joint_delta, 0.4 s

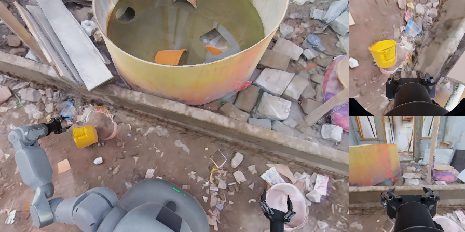R joints -102 57 72 134 45 -31 -18, 419 -338 515, 93 25 -29, 26 -97 0, 97. L joints 97 -53 -105 -78 -156 21 -74, 157 779 317, 54 14 -83, 60 63 49, 51. Camera 188 41 1411, 30 19 -94, 55 -84 0

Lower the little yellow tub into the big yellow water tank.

L497473498561496525495499
